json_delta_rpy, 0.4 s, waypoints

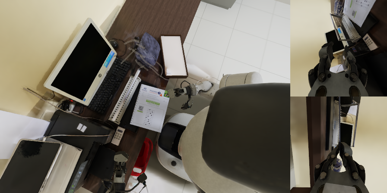R 228 -229 70, 83 56 1, -6 7 100, 2. L 336 192 262, 33 -89 -31, -12 28 -95, 32. Camera 275 53 960, 10 -23 -97, -92 -39 0

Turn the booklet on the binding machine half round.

{"right": {"position": {"x": -7.2, "y": 29.3, "z": 92.5}, "rotation": {"roll": -15.4, "pitch": -6.2, "yaw": 24.1}, "grip": 0.00}, "left": {"position": {"x": -13.6, "y": -17.7, "z": 11.1}, "rotation": {"roll": 4.6, "pitch": -11.6, "yaw": -18.0}, "grip": 0.25}}
